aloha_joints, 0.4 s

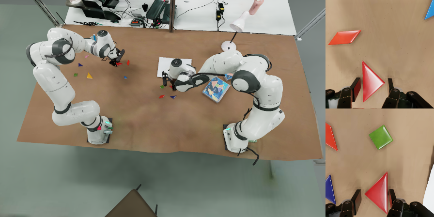R joints 36 35 18 -113 -19 144 -29, 359 -39 16, 0 0 -100, 99 11 0, 51. L joints 18 31 -24 -122 25 149 87, 568 478 17, 0 0 -100, -94 34 0, 51. Camera -209 18 1172, 31 2 -95, 6 -100 0
[0.318, 0.542, -0.413, -2.130, 0.432, 2.604, 1.523, 0.58, 0.626, 0.610, 0.315, -1.967, -0.332, 2.516, -0.512, 0.58]

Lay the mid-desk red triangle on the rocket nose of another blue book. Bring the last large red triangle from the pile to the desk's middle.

[0.309, 0.554, -0.402, -2.124, 0.444, 2.611, 1.513, 0.58, 0.631, 0.622, 0.308, -1.964, -0.338, 2.527, -0.507, 0.58]
